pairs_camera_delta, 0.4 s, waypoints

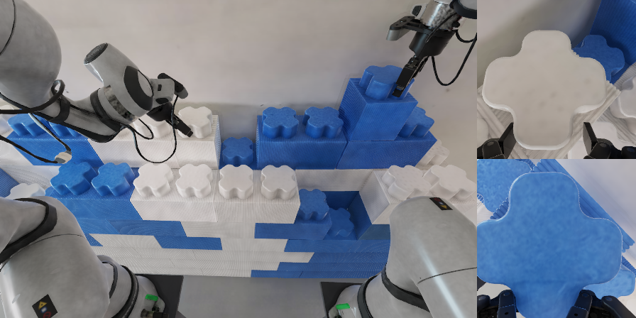R 486 -207 687, 0 67 74, 71 -53 47, 57. L -192 -104 805, 35 36 86, 69 52 -50, 78. Camera 1603, -2 -67 -74

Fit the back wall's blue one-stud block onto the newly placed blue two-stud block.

R: position x=-1 y=+5 z=+2 rotation rx=+0.6 ry=+0.1 rz=+0.7 grip=-40 | L: position x=+0 y=-2 z=+9 rotation rx=-0.6 ry=-0.8 rz=+1.3 grip=-1
